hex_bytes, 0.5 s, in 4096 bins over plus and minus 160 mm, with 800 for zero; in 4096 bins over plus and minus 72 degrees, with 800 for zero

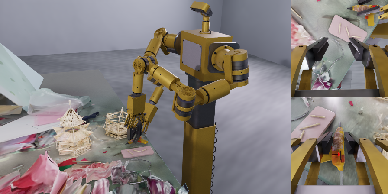R -71 837 1594, -46 74 -49, -71 2 70, 27. L -58 737 1457, -8 99 8, 72 0 69, 50. Camera 869, 0 34 94, 100 0 0

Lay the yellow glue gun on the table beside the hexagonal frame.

7DA7FB831800800800D5B800800800800800800732
